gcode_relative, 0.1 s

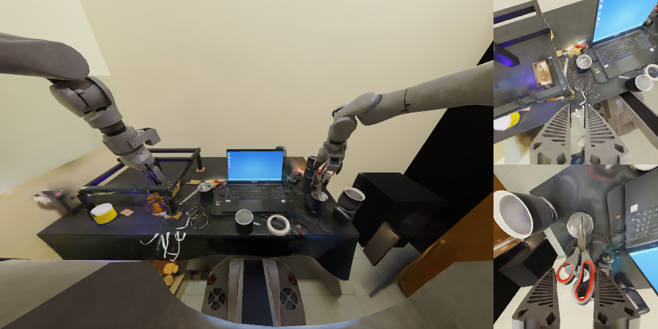R 393 -384 203, 41 -25 -88, 37 92 -9, 96. L 218 376 262, 24 -9 -97, -38 -93 0, 33. Base. Camera -236 26 613, 86 0 -51, 0 -100 -1

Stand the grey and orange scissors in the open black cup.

T1 G91 G1 X-0.3 Y0.0 Z-2.6 A0.0 B0.0 C0.0 S84.2
T2 G91 G1 X0.0 Y0.0 Z0.0 A0.0 B0.0 C0.0 S33.4
